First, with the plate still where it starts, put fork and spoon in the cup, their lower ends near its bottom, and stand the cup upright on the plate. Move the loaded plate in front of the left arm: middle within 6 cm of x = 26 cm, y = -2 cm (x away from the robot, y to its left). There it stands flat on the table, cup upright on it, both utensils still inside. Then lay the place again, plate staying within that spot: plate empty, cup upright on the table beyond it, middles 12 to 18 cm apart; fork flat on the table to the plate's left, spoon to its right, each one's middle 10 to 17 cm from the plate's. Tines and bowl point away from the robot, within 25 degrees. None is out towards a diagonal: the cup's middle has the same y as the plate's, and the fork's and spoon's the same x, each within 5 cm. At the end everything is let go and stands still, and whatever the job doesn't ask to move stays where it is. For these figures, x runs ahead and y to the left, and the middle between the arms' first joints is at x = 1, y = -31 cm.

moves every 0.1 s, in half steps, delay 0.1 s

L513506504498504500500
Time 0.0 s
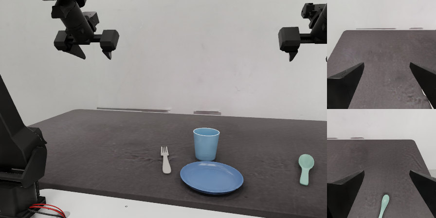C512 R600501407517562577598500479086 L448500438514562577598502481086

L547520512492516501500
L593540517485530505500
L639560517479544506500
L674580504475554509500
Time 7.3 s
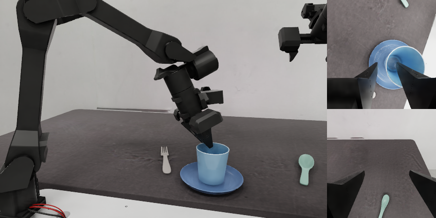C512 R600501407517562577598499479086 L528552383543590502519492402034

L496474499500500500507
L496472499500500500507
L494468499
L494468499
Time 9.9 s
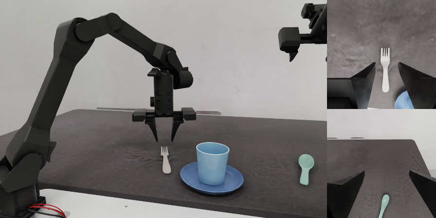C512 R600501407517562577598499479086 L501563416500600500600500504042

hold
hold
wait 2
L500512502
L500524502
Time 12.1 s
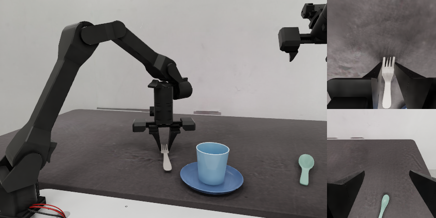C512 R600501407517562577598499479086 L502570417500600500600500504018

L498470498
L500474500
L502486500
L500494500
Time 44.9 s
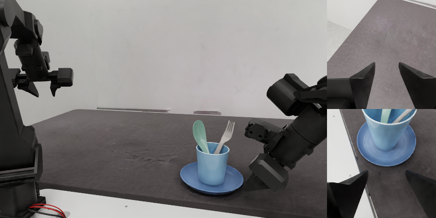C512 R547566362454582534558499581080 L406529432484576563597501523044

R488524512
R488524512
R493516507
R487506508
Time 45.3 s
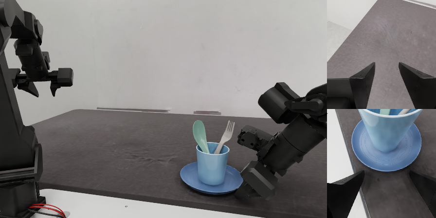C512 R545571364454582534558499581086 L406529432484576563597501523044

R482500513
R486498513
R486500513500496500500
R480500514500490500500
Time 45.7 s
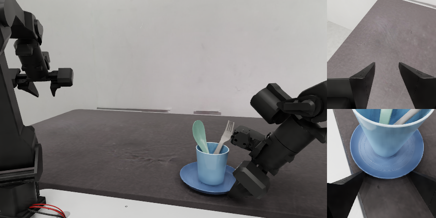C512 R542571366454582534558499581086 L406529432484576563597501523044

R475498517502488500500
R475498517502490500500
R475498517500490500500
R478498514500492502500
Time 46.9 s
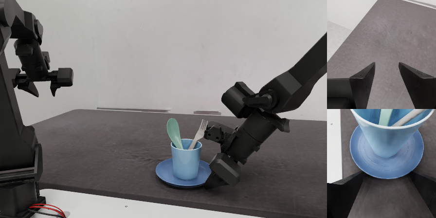C512 R528571376448582525541499591086 L406529432484576563597501523044

R480500514500492500500
R475498517500490502500
R475498517502490500500
R475498517500490500500
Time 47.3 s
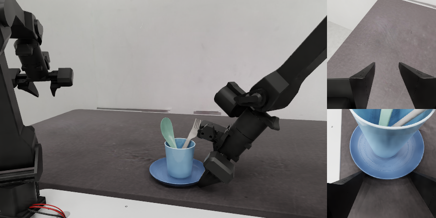C512 R524571378447582521536499593086 L406529432484576563597501523044

R473496519500490500500
R482498512500494500500
R482498512502494500500
R480500514500492500500
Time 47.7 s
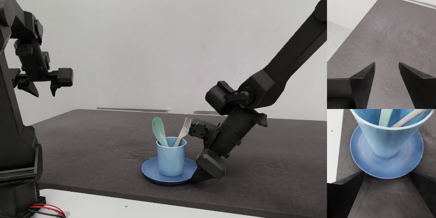C512 R520571381446582518530499595086 L406529432484576563597501523044

R475500517500490500500
R475498517500490500500
R475498517500492500500
R475498517500492502500
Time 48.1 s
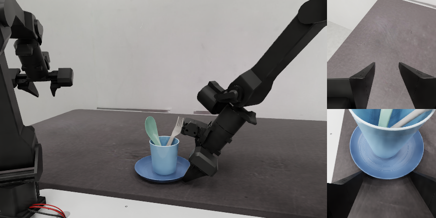C512 R515571384445582515524499597086 L406529432484576563597501523044

R482498512500494502500
R481500510
R477500510
R472498513
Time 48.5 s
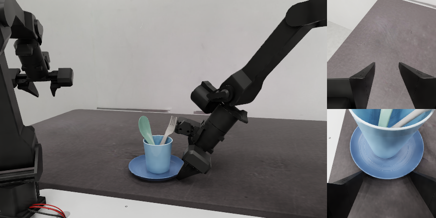C512 R511571386443582513520499598086 L406529432484576563597501523044

R472498515
R472498513
R472498511
R483500507
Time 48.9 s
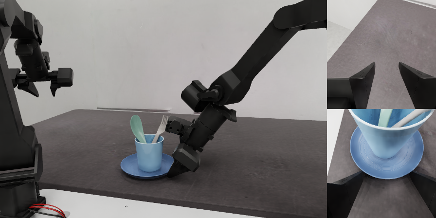C512 R505571389443581513520499598086 L406529432484576563597501523044

R483498509
R477498510
R474498513
R474498513
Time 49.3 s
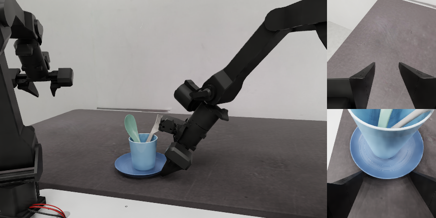C512 R501571391444582513520499598086 L406529432484576563597501523044

R472498513
R472498513
R483500507
R483498507
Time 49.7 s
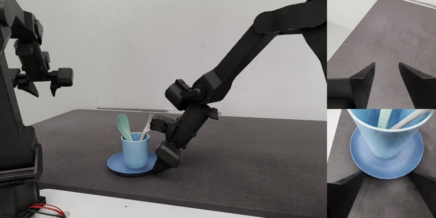C512 R496571393444582513520499598086 L406529432484576563597501523044

R477500510
R472498513
R472498513
R472496513
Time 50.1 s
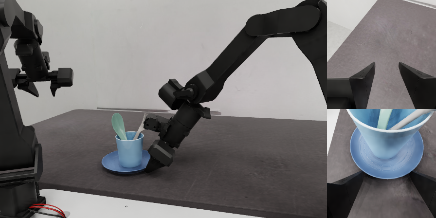C512 R491571395444582513520499598086 L406529432484576563597501523044

R474498513
R483500507
R483498509
R477498510
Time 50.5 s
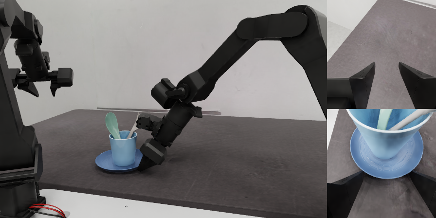C512 R487571397444582513520499598086 L406529432484576563597501523044

R472498513
R474500511
R474498513
R474498513
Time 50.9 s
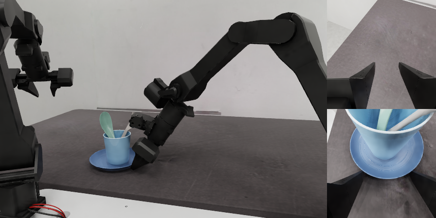C512 R482571399444582513520499598086 L406529432484576563597501523044

R483496509
R483498507
R477500510
R472498513
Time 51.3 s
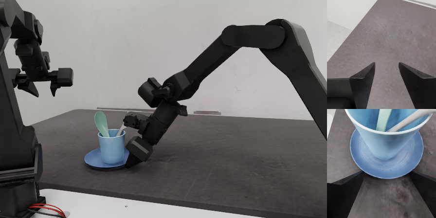C512 R477571401444582513520499598086 L406529432484576563597501523044

R472498513
R472498513
R472498511
R483498509
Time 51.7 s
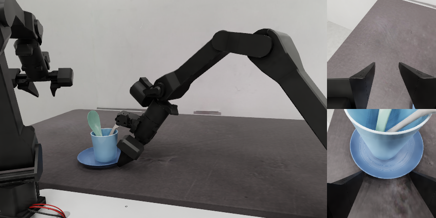C512 R472571403444582513520499598086 L406529432484576563597501523044

R504492501
R520488496
R526484495
R518480497500500502484
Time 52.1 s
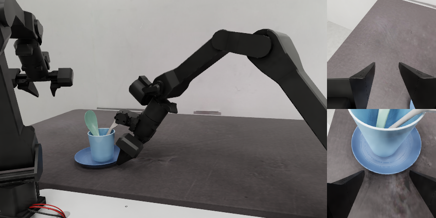C512 R473569403444582513521499598086 L406529432484576563597501523044

R512474498500500502484
R510472498
R510468498500500500505
R508468499
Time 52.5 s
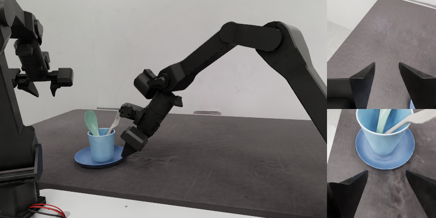C512 R475564403444582513521499598071 L406529432484576563597501523044

R508470499
R508472501
R504482499
R502494500
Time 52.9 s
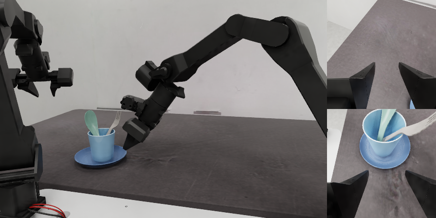C512 R476559403444582513521499598070 L406529432484576563597501523044

hold
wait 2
R498496502502502502500
R488490500507506505500
R476478500514514510500
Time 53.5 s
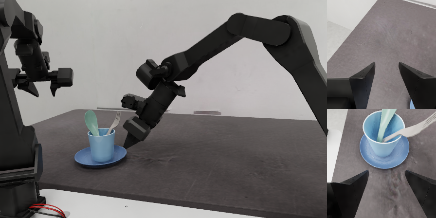C512 R476558403443581514521498598070 L406529432484576563597501523044

R466468502519522515500
R459454499522526522500
R458442495522530529500
R461432489521530535500
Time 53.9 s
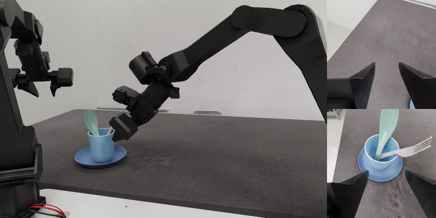C512 R469551403437571533536488593070 L406529432484576563597501523044

R466426484517530539500
R474430480514526540500
R484436479509522537500
R490448481507518529500
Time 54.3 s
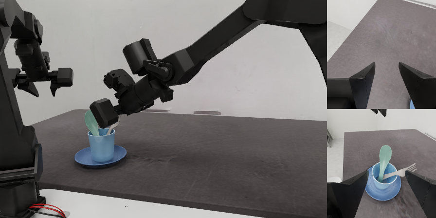C512 R462537399430548553556490582070 L406529432484576563597501523044

R496470489503512518500
R499486496501504508500
hold
hold
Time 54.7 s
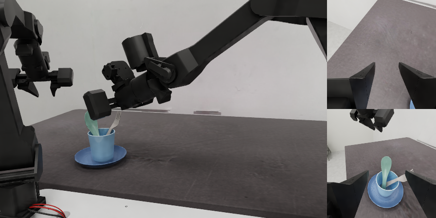C512 R461532397429539559562494578070 L406529432484576563597501523044

hold
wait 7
R493506507500504500492
R484512511500506500492
R481516516500508500500
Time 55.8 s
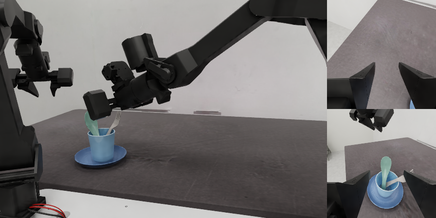C512 R461532398430539560563494577062 L406529432484576563597501523044

R481516518500508502500
R481516516500508502500
R481516516500508500500
R481516516500508500492
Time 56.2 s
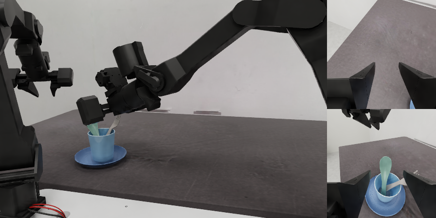C512 R457536401433538564567494574062 L406529432484576563597501523044

R481516516498508500492
R481516516498508500500
R481516518500508500500
R481516518500508500500
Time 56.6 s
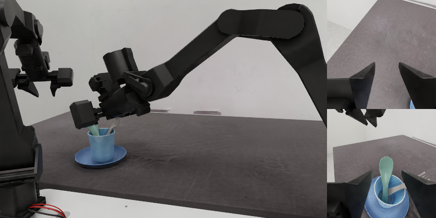C512 R453539405437539567571494570055 L406529432484576563597501523044

R483516515500508500500
R481512518
R481512520
R481510520
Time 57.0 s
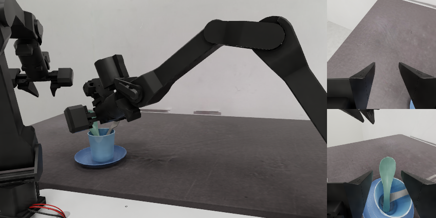C512 R449542408440538570574494567054 L406529432484576563597501523044

R481508520
R483508517
R489506508500500500470
R496502503500500500470
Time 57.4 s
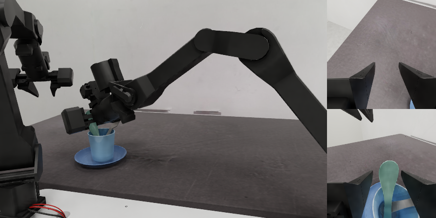C512 R446544411440538570574494567047 L406529432484576563597501523044

R500500500500500500483
R500500502500500500493
R500500500500500500493
R500498500500500502493
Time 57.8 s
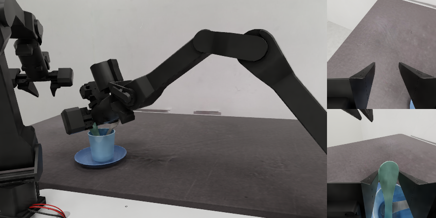C512 R446544412440538570574494567032 L406529432484576563597501523044

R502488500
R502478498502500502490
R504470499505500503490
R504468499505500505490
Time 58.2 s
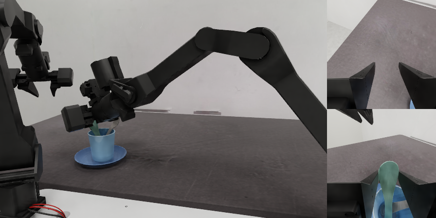C512 R446542412440537570574494567032 L406529432484576563597501523044

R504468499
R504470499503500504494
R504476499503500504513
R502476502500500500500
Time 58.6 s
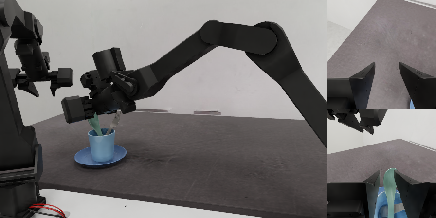C512 R447536411438534571574495567025 L406529432484576563597501523044

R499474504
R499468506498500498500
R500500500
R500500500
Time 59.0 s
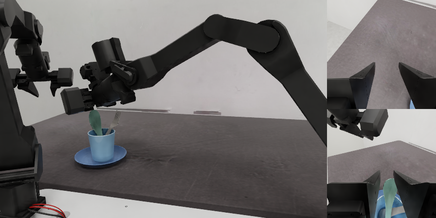C512 R447531412439535571574494567025 L406529432484576563597501523044

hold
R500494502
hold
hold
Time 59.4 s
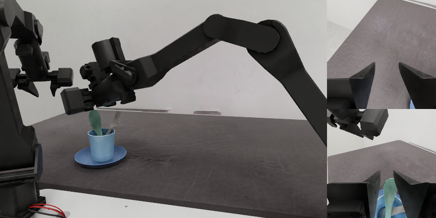C512 R446531412439535571574494567025 L406529432484576563597501523044

hold
R508506497498500500540
R511510494496500501540
R513510492496500501529
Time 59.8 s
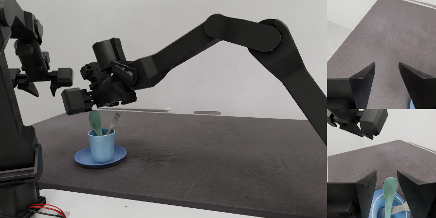C512 R448532411439536570574495567060 L406529432484576563597501523044

R513506492496500501508
R511508494
R511508494496502501500
R509508494
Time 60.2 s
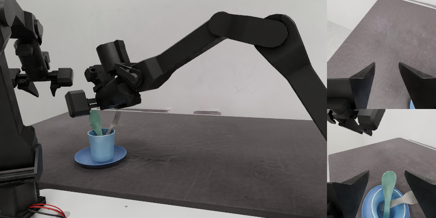C512 R450534410439537570574497567068 L406529432484576563597501523044

R509504494
R508506497498500498500
R507506495
R507504495496500501500
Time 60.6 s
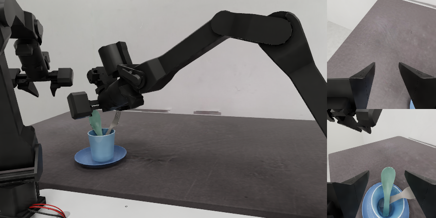C512 R451535409439538570575498566068 L406529432484576563597501523044

R508504497
R506504497
R508506497498500500500
R507506495
